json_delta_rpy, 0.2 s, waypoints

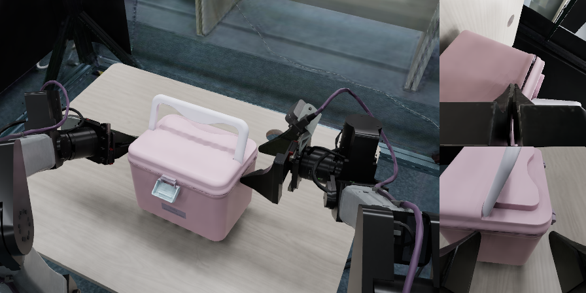R 382 54 169, -2 100 -8, 100 1 -5, 84. L 352 300 147, 84 -31 -45, 51 15 85, 0. Camera -120 -113 771, 62 30 -73, 44 -90 0

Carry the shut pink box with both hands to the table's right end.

{"right": {"position": {"x": -9.6, "y": -14.0, "z": 21.6}, "rotation": {"roll": -1.9, "pitch": -4.0, "yaw": 2.4}}, "left": {"position": {"x": 3.1, "y": -48.0, "z": 30.1}, "rotation": {"roll": -1.5, "pitch": -5.0, "yaw": -4.4}}}
